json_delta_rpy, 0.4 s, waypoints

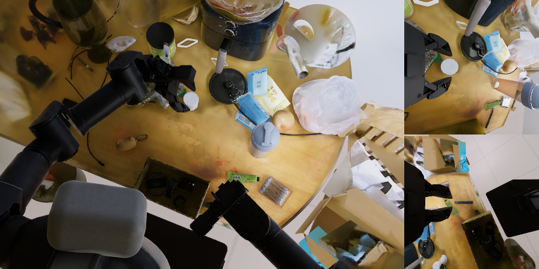R 298 -223 128, 16 -7 -98, 42 91 0, 25. L 565 28 49, 6 -53 -85, -99 -12 1, 67. Camera 131 -184 1410, 24 9 -97, 37 -93 0

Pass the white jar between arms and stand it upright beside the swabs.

{"right": {"grip": 0.29}, "left": {"position": {"x": 0.0, "y": -0.4, "z": 0.5}, "rotation": {"roll": -0.1, "pitch": 0.0, "yaw": 0.0}, "grip": 0.13}}
